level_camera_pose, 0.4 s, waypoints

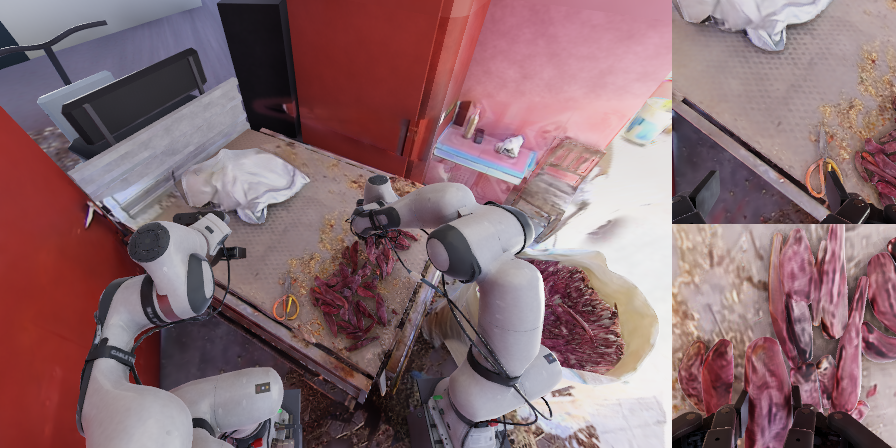R 134 1002 716, 1 100 0, 100 -1 0, 37. L -325 691 446, -4 87 49, 100 0 7, 89. Camera 1093, -1 78 63, 100 1 0
R534750429501600500600499500037 L419673362496587549600500507089

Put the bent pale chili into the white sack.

R533743428500600499600500500037
